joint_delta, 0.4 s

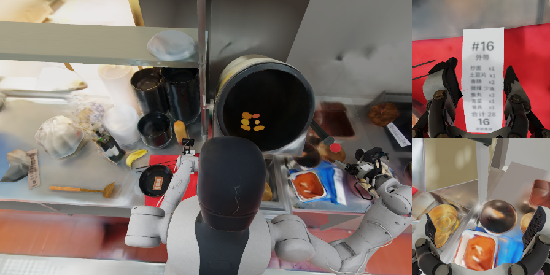R joints -101 -34 158 -91 15 -47 78, 356 -551 527, 85 46 -25, 47 -88 -1, 121. L joints 74 -89 -71 -109 98 18 -83, 460 166 205, 56 8 -83, 3 -100 -7, 58. Camera -116 37 1331, 54 3 -84, 7 -100 1

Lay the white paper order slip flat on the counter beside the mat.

L506488477462511470479497
